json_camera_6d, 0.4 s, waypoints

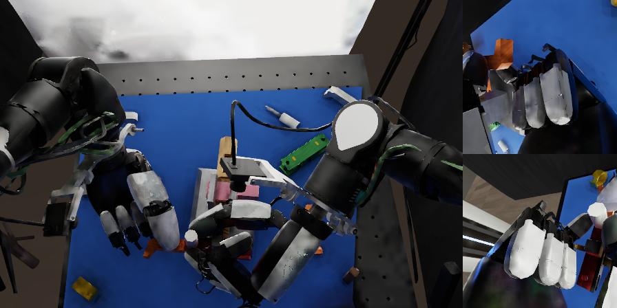R -43 108 582, -63 13 77, 18 -94 30, 11, tips 47 91 64, 49 54 69, 27 75 4, 40 74 -11, 54 71 -26. L -74 115 606, 91 40 -14, -5 44 90, 11, tips 31 -93 69, 27 -57 71, 13 -73 13, 26 -76 -3, 41 -77 -15. Camera 684, 0 -46 -89
{"right": {"position": [-0.043, 0.108, 0.582], "rotation": [-0.757, -0.328, -0.565, 0.179, -0.936, 0.304], "gripper": 0.011, "thumb": [0.047, 0.091, 0.064], "index": [0.049, 0.054, 0.069], "middle": [0.027, 0.075, 0.004], "ring": [0.040, 0.074, -0.011], "little": [0.054, 0.071, -0.026]}, "left": {"position": [-0.074, 0.115, 0.606], "rotation": [-0.417, 0.807, -0.419, -0.050, 0.439, 0.897], "gripper": 0.011, "thumb": [0.031, -0.093, 0.069], "index": [0.027, -0.057, 0.071], "middle": [0.013, -0.073, 0.013], "ring": [0.026, -0.076, -0.003], "little": [0.041, -0.077, -0.015]}}

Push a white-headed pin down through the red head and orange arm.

{"right": {"position": [-0.043, 0.110, 0.587], "rotation": [-0.772, -0.317, -0.551, 0.176, -0.940, 0.294], "gripper": 0.000, "thumb": [0.047, 0.091, 0.064], "index": [0.049, 0.053, 0.070], "middle": [0.027, 0.075, 0.004], "ring": [0.040, 0.074, -0.011], "little": [0.054, 0.071, -0.026]}, "left": {"position": [-0.074, 0.115, 0.606], "rotation": [-0.418, 0.807, -0.418, -0.051, 0.439, 0.897], "gripper": 0.000, "thumb": [0.031, -0.093, 0.069], "index": [0.027, -0.057, 0.071], "middle": [0.013, -0.073, 0.013], "ring": [0.026, -0.076, -0.003], "little": [0.041, -0.077, -0.015]}}
